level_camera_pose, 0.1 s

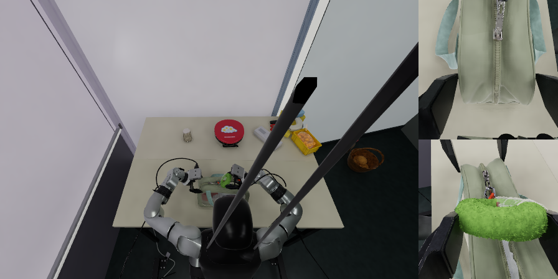R 71 836 407, -84 51 17, 21 3 98, 61. L -58 887 411, 71 71 0, 2 -1 -100, 77. Camera 1042, -1 78 62, 100 2 0
R518709352416551517521503598061 L486722353571571500502499400077

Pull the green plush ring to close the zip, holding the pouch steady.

R526709352417551522526501596021 L485722352570571500502498400036
